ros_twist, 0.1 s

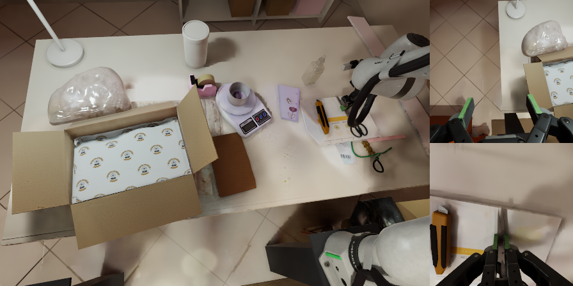R 517 -675 25, 0 1 -100, 21 -98 -1, 13. L 352 541 412, 49 1 -87, 1 -100 0, 91. Camera 109 -14 809, 37 -13 -92, -16 -98 8

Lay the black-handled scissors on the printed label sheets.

right_twist: {linear: {x: 0.000, y: 0.000, z: 0.000}, angular: {x: 0.00, y: 0.00, z: 0.00}}
right_gripper: {position: 0.000}
left_twist: {linear: {x: 0.000, y: 0.000, z: 0.000}, angular: {x: 0.00, y: 0.00, z: 0.00}}
left_gripper: {position: 0.091}
